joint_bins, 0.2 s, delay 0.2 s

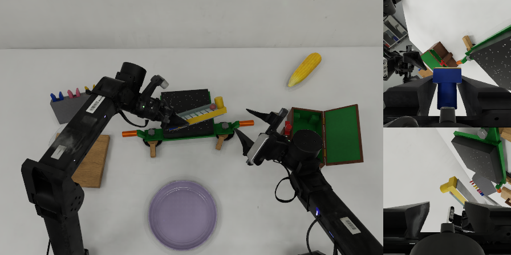R joints 13 70 38 22 -30 -48, 363 -142 202, 72 67 -15, -59 48 -65, 57. L joints -19 116 107 -60 55 16, 374 21 179, -8 -84 -53, 68 35 -65, 32. Camera -18 -20 885, 47 2 -88, 1 -100 -2

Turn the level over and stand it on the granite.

110 167 180 68 100 118 168 134 148 147 125 124 173 0
